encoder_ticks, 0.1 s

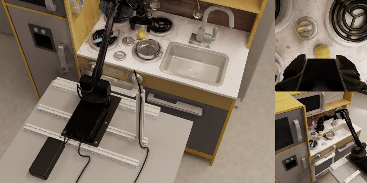R joints 0 48 -18 3 48 -12, 457 5 125, 18 4 -98, 18 -98 0, 56. Camera -637 -380 1186, 57 21 -79, 34 -94 0
2045,2589,1847,2080,2597,1915,56

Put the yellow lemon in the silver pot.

2042,2634,1834,2083,2572,1910,56
